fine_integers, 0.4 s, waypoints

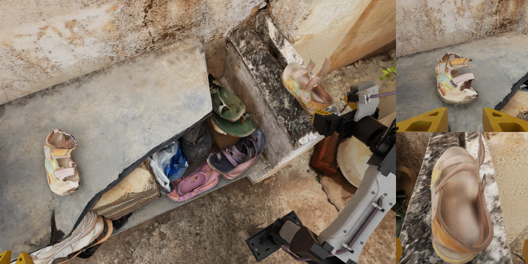R 242 -451 57, 88 -8 -47, -10 -99 -2, 88. L 270 317 140, 83 -54 -11, -55 -84 -2, 25. Camera 147 -12 650, 32 -16 -93, -48 -87 -2
24222,-45148,5704,26546,-1491,16055,8775,27031,31658,14013,20015,-6191,18117,2509

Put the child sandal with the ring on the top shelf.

27860,-45066,3113,26780,-2176,16608,8773,27042,31654,14036,20032,-6214,18121,2428
